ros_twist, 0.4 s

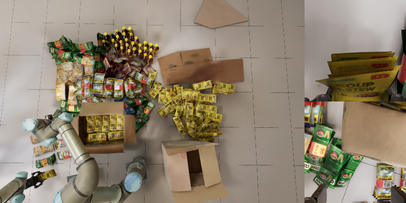R 520 272 389, -2 17 -99, -100 -9 0, 88. L 87 652 73, 4 -40 -91, 100 9 0, 62. Camera 424 -480 1550, 10 -2 -100, -21 -98 0

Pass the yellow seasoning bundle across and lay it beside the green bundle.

right_twist: {linear: {x: 0.000, y: 0.000, z: 0.000}, angular: {x: 0.00, y: 0.00, z: 0.00}}
right_gripper: {position: 0.088}
left_twist: {linear: {x: -0.002, y: 0.000, z: -0.083}, angular: {x: 0.00, y: 0.00, z: 0.00}}
left_gripper: {position: 0.023}
